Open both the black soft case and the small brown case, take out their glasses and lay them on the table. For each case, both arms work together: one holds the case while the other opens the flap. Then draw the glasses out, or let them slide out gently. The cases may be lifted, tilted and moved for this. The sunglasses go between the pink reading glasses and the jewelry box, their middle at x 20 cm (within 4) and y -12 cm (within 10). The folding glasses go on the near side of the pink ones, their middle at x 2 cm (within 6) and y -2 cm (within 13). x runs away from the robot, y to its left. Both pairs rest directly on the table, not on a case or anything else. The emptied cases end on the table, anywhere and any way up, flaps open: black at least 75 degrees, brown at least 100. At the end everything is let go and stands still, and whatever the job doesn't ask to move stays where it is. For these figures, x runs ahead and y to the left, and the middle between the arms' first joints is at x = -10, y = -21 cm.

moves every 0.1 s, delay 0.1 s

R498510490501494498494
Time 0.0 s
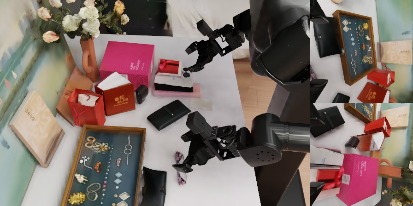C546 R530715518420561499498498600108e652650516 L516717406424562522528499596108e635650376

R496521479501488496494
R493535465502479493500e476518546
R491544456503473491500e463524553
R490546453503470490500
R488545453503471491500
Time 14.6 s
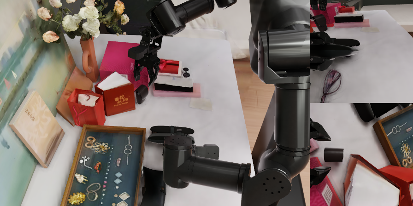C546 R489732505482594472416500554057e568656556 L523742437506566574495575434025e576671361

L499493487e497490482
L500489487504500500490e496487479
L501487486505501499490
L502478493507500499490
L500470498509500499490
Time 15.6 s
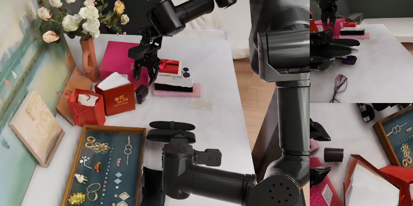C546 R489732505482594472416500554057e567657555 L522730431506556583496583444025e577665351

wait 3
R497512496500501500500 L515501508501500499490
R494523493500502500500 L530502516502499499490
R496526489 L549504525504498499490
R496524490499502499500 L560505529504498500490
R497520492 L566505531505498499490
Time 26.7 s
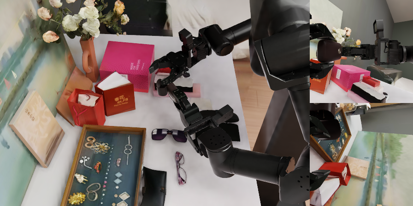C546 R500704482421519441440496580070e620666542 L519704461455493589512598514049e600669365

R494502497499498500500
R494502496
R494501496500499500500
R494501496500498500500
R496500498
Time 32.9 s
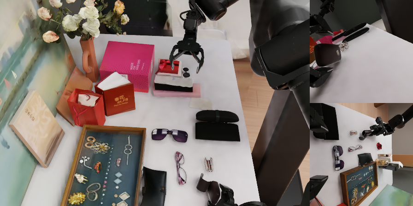C546 R529705489484560422402500520090e609641572 L553746387494542591456580460070e594645335

L501496478
L502491471
L502486473
L503470476
L503457479
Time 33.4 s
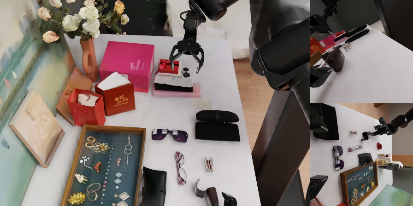C546 R529705489484560422402500520090e609641572 L553740377494542591456580460070e594640332

L505472488
L506493496e494486494
L503500500e495495497
L503501500
L502500500
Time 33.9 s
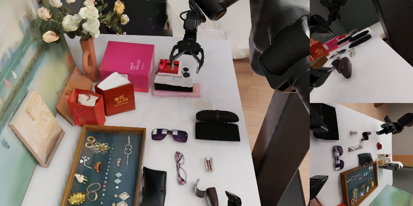C546 R529705489484560422402500520090e609641572 L553731373494542591456580460070e592629326

hold
hold
hold
hold
hold
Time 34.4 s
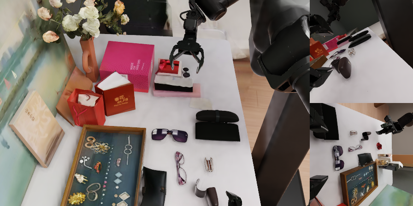C546 R529705489484560422402500520090e609641572 L554731373494542591456580460070e592629326

hold
hold
hold
hold
hold
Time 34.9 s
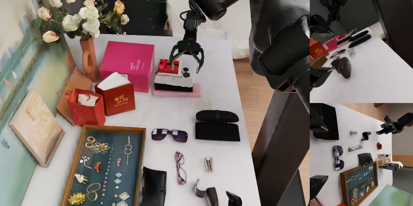C546 R529705489484560422402500520090e609641572 L554731373494542591456580460070e592629326

hold
hold
hold
hold
hold
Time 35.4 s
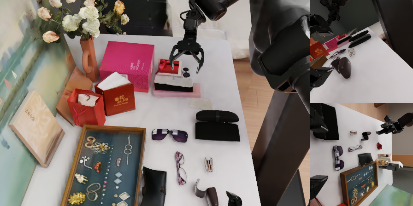C546 R529705489484560422402500520090e609641572 L554731373494542591456580460070e592629326

done
